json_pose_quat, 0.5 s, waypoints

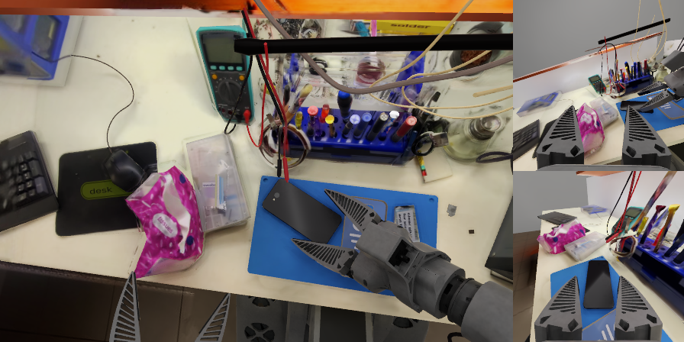R 495 76 47, 37 69 -62, 88 -47 0, 94. L 364 256 187, 93 -1 -36, -11 -95 -28, 119. Camera 434 102 660, 22 14 -97, 12 -99 -12
{"right": {"position": [0.495, 0.076, 0.047], "rotation": [0.225, -0.773, -0.461, -0.374], "gripper": 0.094}, "left": {"position": [0.364, 0.256, 0.187], "rotation": [0.083, -0.814, 0.127, -0.561], "gripper": 0.119}}

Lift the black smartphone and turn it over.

{"right": {"position": [0.503, 0.087, 0.012], "rotation": [0.226, -0.771, -0.461, -0.378]}}
